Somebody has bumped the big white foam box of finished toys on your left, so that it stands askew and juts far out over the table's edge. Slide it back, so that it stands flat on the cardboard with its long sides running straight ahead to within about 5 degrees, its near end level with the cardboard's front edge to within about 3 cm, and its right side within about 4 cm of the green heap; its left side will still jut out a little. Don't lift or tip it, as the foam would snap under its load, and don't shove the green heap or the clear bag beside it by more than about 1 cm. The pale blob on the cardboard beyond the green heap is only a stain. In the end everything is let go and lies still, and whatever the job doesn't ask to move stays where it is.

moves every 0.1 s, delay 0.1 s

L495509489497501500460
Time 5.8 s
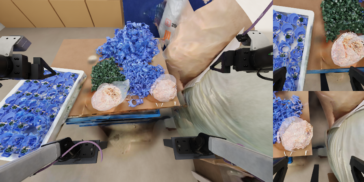C562 R587568310498587548600501502090 L410570303499588548600500501090

L490518477494502500460
L488524469492503500478
L489525464492505500500
L492524463492507500500
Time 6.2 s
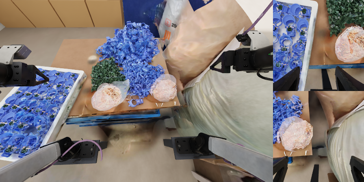C562 R587568310498587548600501502090 L405576296498591541600501503050

L493524464492508500500
L493525464492508499500
L493525464492509499500
L494525465492509499500
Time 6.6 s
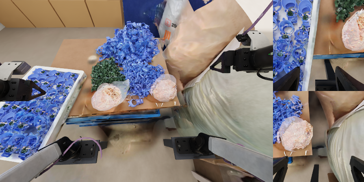C562 R587568310498587548600501502090 L400583287498594534600502501050

L495525464492509499500
L495526464492509499500
L495524465492509498500
L495525465492509498500
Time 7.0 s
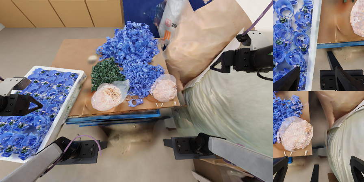C562 R587568310498587548600501502090 L396591276498597526600502498050

L494525466492510499500
L495524467492509499500
L498516476494509500500
L497513480495508500500
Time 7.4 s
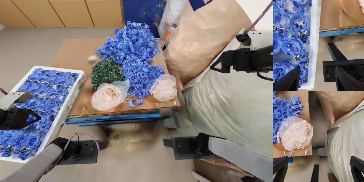C562 R587568310498587548600501502090 L392598266501598518600500494050

L498512482496507500500
L498513482495505500500
L499512484496505500500
L500509487496504500500
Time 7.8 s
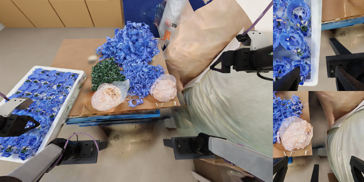C562 R587568310498587548600501502090 L390602261501599514599501490050

L500508488497504499500
L501507489497503499500
L502508489497503498500
L503508490497503498500
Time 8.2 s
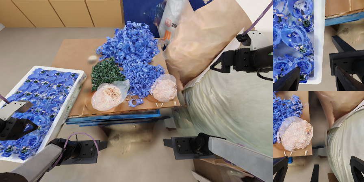C562 R587568310498587548600501502090 L388604259499599512599503488050

L504508491497502498500
L504506493498502498500
L505505494498502498500
L505503496499501497500
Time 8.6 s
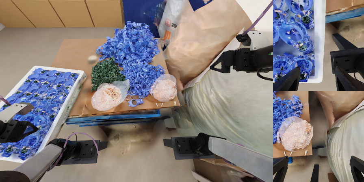C562 R587568310498587548600501502090 L387605257498599510599503487050

L506503496499501497500
L506503496499501497500
L507503497499501497500
L507503497499501497500
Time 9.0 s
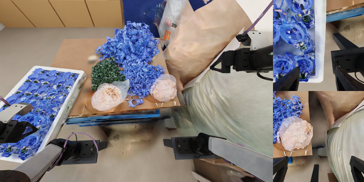C562 R587568310498587548600501502090 L387605257498599510599503486050

L507503497499500497500
L507503497499500497500
L507503497499500497500
L507503497499500497500
L507503497499500497500
L506502497
L505501498
L504500498
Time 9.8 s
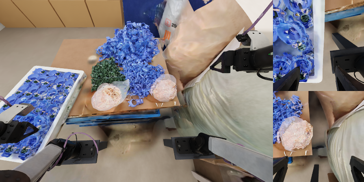C562 R587568310498587548600501502090 L387606256499600509599502486050

L504500498
L504500498
L504500499
L504500499
L504500499
L504500499
L504500499
L503500499
L502500499
hold
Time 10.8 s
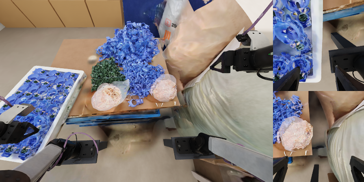C562 R587568310498587548600501502090 L388606256500600509599501486050

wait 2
L502514505500501500500
L503528509
L503535512501502500500
L497537513502501503500
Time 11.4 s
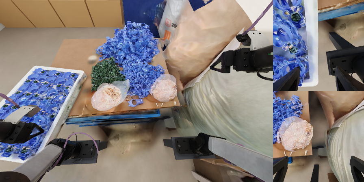C562 R587568310498587548600501502090 L391611256504600507599497485050

L491535513503499505500
L489534512503498505500
L488524511503498504500
L488520511503499504500
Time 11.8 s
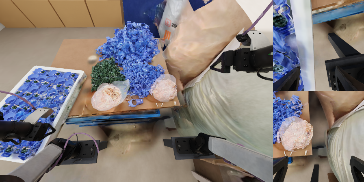C562 R587568310498587548600501502090 L392623257505600507599497484050

L489517511503499504500
L492517509502499503500
L494515508502499503500
L493511507502499503500
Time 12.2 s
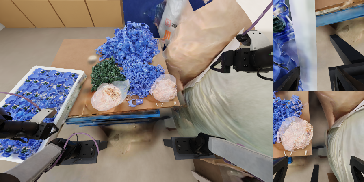C562 R587568310498587548600501502090 L391629258503600508599498484050

L494509507
L494509507
L495510506
L496510505
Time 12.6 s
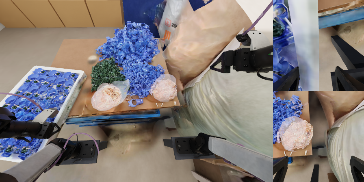C562 R587568310498587548600501502090 L390632259502600508599500484050

L496508505
L496505505
L496503505
L497502504
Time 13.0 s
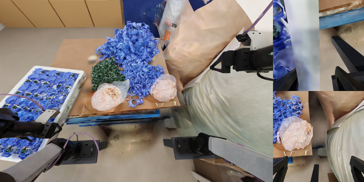C562 R587568310498587548600501502090 L390634259501600509599500485050

L497502504
L498502504
L498501504
L498501504
L497501503
L497501503
L497501503
L497501503
L497501503
L497501503
L498500503
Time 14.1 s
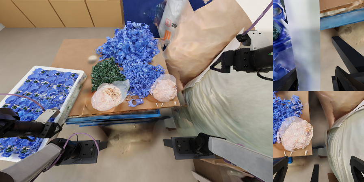C562 R587568310498587548600501502090 L390634259502600508599499485050

L498500503
L498500502
L498500502
L498500502
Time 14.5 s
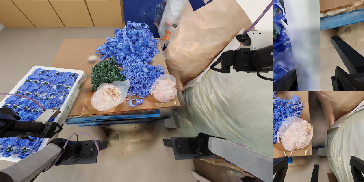C562 R587568310498587548600501502090 L390634260502600508599499485050

L498500502
L498500502
L498500502
L498500502
L498499501
L498499501
L498499501
L498499501500501501460
L498499501500501501460
L500499500500501500468
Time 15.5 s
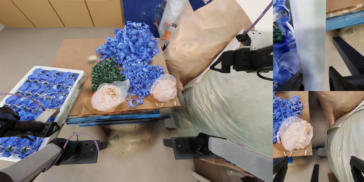C562 R587568310498587548600501502090 L389634260500600509599501485029

L503499499500501498475
L503499499500501498475
L503499499500501498475
L502498508500500498490
L500496516
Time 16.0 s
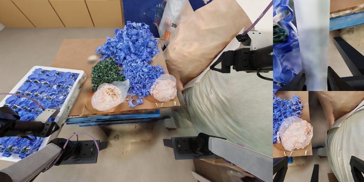C562 R587568310498587548600501502090 L389634260499600509599502486026

L503496525500499499490
L506496532501499499490
L507497533
L507497533503500500490
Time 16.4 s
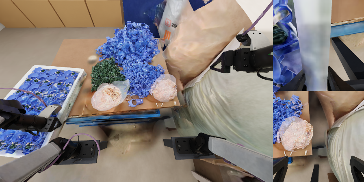C562 R587568310498587548600501502090 L391634266501600505599500490025

L508497533504500500490
L508497535504500500490
L509497538505501500490
L509497540505501500490
